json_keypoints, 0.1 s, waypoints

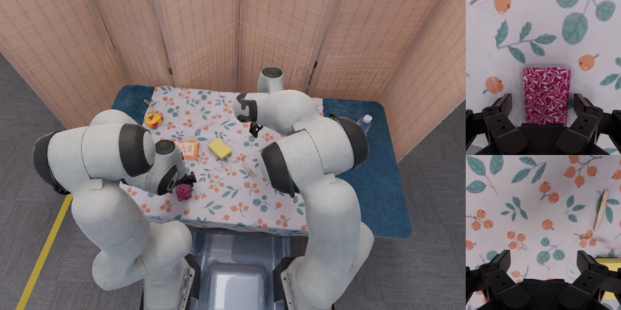R 565 -95 136, 0 0 -100, -67 74 0, 85. L 333 250 21, -1 0 -100, 33 -94 0, 78. Camera -136 12 1105, 51 2 -86, 3 -100 0
{"right": {"points": [565.7, -95.3, 256.0, 600.6, -134.3, 135.9, 529.9, -56.6, 136.0]}, "left": {"points": [333.6, 250.0, 141.1, 348.7, 203.5, 21.1, 316.3, 295.9, 21.2]}}

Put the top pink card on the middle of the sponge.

{"right": {"points": [565.4, -95.7, 256.2, 599.9, -134.2, 135.9, 530.0, -56.1, 136.5]}, "left": {"points": [335.1, 246.5, 140.8, 350.3, 200.1, 20.7, 318.8, 292.9, 20.9]}}
